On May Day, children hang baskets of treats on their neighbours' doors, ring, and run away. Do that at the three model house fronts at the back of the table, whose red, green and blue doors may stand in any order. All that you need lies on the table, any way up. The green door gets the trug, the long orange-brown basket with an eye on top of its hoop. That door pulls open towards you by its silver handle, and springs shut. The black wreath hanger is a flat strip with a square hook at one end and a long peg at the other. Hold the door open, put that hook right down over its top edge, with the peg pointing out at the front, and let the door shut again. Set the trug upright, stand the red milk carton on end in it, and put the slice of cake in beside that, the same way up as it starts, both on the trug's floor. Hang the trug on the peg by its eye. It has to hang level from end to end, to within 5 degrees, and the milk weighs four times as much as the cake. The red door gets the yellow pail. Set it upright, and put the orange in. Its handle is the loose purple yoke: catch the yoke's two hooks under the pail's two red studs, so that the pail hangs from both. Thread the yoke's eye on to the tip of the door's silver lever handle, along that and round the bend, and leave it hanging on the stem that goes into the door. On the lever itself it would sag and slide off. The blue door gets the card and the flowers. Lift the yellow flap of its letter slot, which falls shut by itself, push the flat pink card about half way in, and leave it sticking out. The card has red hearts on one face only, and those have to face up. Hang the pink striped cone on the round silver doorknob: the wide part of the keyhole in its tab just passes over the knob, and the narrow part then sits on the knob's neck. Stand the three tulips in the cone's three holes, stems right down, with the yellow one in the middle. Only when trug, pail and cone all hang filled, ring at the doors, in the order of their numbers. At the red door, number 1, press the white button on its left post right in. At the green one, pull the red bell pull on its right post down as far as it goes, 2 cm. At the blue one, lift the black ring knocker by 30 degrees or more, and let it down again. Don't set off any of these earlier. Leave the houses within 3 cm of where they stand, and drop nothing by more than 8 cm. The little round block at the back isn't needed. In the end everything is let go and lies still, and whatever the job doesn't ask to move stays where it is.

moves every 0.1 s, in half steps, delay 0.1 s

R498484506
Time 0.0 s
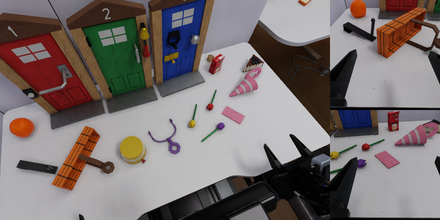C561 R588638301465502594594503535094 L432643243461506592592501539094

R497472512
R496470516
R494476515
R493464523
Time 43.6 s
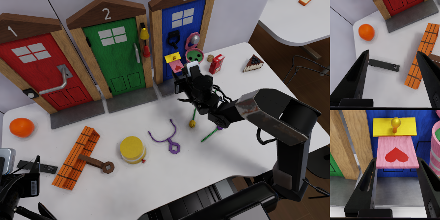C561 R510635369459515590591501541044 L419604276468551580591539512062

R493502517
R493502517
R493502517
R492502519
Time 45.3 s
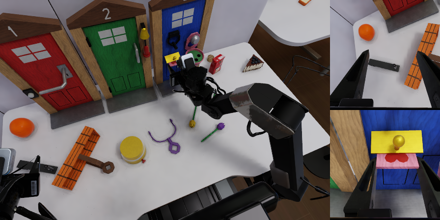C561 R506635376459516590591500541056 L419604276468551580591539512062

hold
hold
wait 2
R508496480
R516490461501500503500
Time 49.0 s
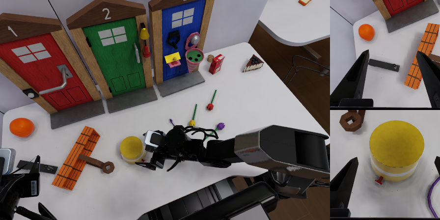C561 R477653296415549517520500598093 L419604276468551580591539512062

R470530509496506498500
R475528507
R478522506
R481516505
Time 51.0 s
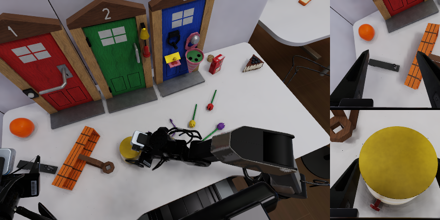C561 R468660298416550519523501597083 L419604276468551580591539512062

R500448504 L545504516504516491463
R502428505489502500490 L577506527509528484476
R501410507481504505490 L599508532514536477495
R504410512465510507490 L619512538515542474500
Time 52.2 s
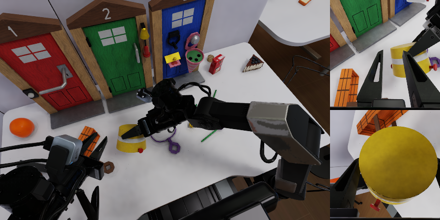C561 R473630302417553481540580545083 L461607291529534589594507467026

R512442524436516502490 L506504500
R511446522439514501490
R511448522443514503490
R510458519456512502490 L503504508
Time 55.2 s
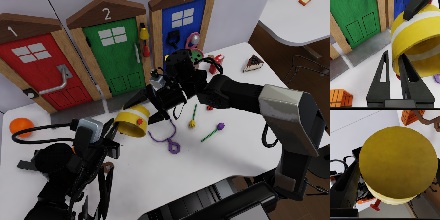C561 R476615307413535466542590486083 L467612304530530591594508466009

hold
hold
hold
hold
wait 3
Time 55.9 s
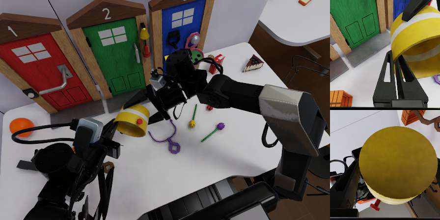C561 R476615307413535466542590485083 L467612304530530591594508466005

R500500500500498500514
R498500499500498500512
R500500500500500500510
L503494499
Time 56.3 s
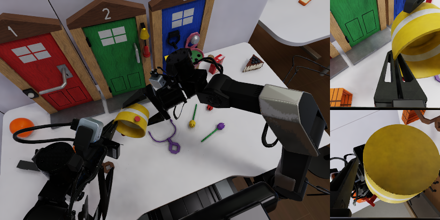C561 R476615306413535465541590487093 L467614304530531590594507466004

L503494499
L503494499
hold
R523494507
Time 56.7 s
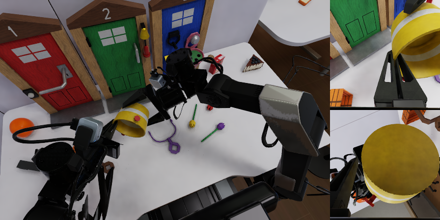C561 R476615306413535465541590486093 L467613304530531590594507467004

R543486515
R554478522
R552474521
R531482513
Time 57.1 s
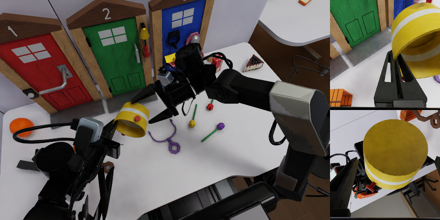C561 R483613309413535465542590486093 L467613304530531590594507466004

R513490505
R503496499
hold
hold
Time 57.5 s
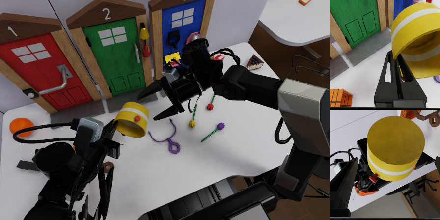C561 R486611311413535466542590486093 L467613304530531590594508466004

R519498506506504496500 L485508505490492492498
R536498512512512492500 L470514509479486483498
R566492523518524488500 L449520514467474474498
R589486525523530486500 L437522517460466466498
R613478529530536484500 L431524511459462464498
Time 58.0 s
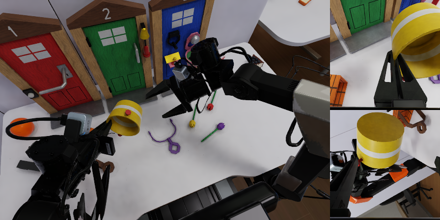C561 R494613314413544478547587489093 L461616305524541588597488479004

R627472532535538484500 L429520504459460464498
R636468532537540483500 L431518494461458463498
R636470532537542483500 L433516490463456463498
R637470530537542483500 L437516481463454463498
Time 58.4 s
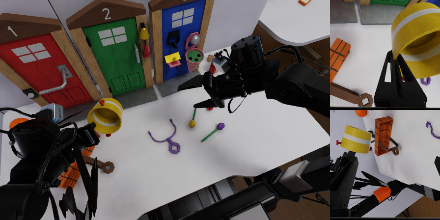C561 R517611322419558513558582495093 L447620304513560579591461515004

R637474530536542480500 L439514475463454463498
R636474532538544481500 L442510468467452465498
R634474533537542483500 L443508464469452466498
R626476530535540484500 L448506457469450466498
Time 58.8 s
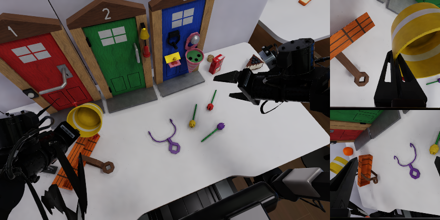C561 R543608329438561549569573497093 L436622298506576565567448554004

R620478529535538484500 L452506454469448466498
R601482524529532486500 L458504455470450468498
R588484518523528490500 L462506454470450468498
R563488515518522492500 L465516470473454472498
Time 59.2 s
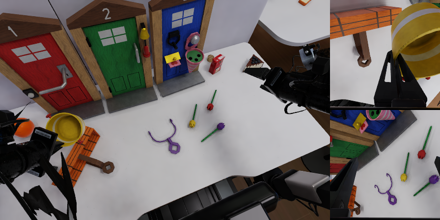C561 R565605335461553575576565494093 L427623288504588547524453585004

R549492511513518495500 L463526485476458475498
R526496506508508497500 L458550509477460476498
R512496503 L451566525477458478498
R504498502 L447586530475456477498
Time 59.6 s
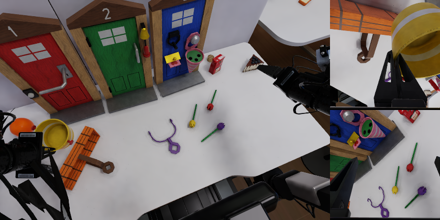C561 R571604337467550580577563492093 L420629287507593537493464593004

L442596530473454476498
L449590520474458479498
L457580515478464480498
L468558509486474488498
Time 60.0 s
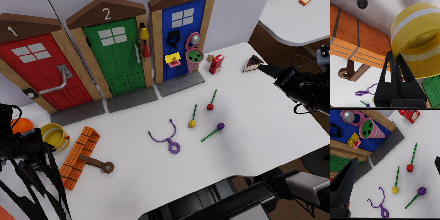C561 R571604337467550581577563492093 L411646292511597523461483590004

L476542505490482492498
L489524500493490495498
L494512498497496497498
L499506497
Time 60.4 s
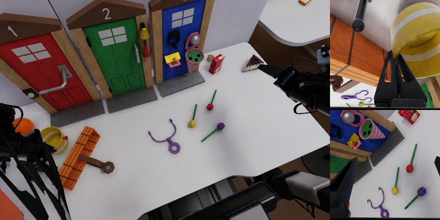C561 R572604337468549581577563492093 L407652293513597520451489586004

L499504497
L499504497
hold
hold
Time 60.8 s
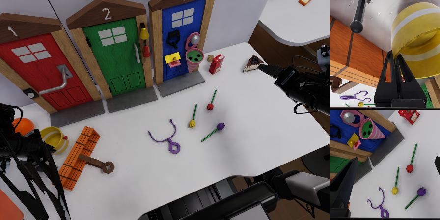C561 R572604337468549581577563492093 L407652293513597520450489586004

hold
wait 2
L503512499
L503520497497500501498
L506522496
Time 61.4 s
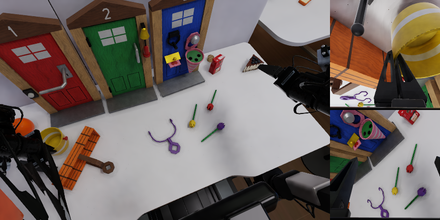C561 R572604337468549581577563492093 L407654293514597519450490586004

L504518500498500504498
L504514500
L504512500
L502512501
